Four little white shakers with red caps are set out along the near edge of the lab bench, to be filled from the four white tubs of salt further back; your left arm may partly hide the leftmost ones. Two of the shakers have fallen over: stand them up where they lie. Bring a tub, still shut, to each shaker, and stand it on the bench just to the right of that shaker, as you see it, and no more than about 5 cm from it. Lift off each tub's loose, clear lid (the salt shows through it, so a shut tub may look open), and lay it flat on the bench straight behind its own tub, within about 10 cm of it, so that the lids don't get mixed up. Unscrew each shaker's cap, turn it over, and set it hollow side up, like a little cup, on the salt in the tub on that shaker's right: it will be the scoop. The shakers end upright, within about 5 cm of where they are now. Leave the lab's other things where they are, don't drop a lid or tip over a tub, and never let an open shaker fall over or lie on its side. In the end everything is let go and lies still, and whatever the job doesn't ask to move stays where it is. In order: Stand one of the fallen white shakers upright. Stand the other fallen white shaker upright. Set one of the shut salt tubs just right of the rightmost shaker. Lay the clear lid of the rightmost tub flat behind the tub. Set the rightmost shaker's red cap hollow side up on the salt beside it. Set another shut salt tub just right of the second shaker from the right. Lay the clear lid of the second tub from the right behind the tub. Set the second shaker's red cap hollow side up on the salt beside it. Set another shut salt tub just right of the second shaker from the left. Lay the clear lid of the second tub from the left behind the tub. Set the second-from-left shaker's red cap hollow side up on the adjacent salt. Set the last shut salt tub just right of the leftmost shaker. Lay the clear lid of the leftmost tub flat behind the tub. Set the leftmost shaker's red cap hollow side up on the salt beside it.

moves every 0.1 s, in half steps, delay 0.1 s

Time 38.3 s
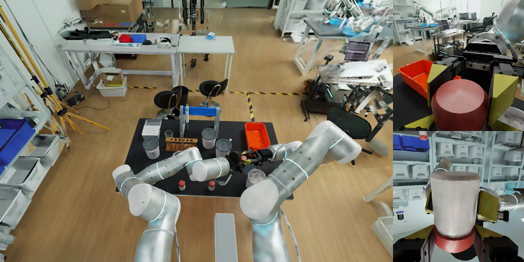C548 R566750417407482467533499406042e635658375 L570761418573550546554500416041e402756384

R499506508504456500490 L499508510500524500490
R501506510502456498490 L499508510500524502490
R501508508502458498490 L501510508500524502490
R501508508502458498490 L501510508500524502490
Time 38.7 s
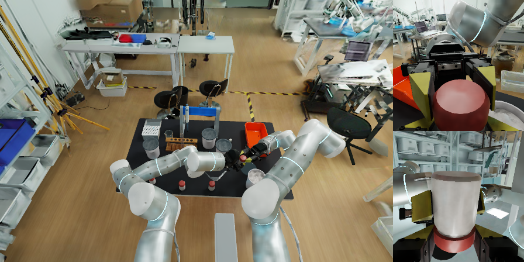C548 R566750416422481440561500421042e631667386 L570761418581549531536500407041e399748387

R501508508502458498490 L500510506498524502490
R501508508504460498490 L501510508498522502490
R501504508504472498490 L499512508498516502490
R499500508502482498490 L498512506498510500490
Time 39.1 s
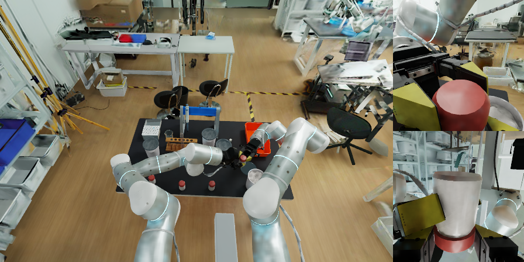C548 R567750416442482421580500441042e624674396 L571761418585550516519500402041e399742391

R500492504500490500490 L498516504
R500488504 L498524502
R500488502 L498520502
R502490502 L498516500
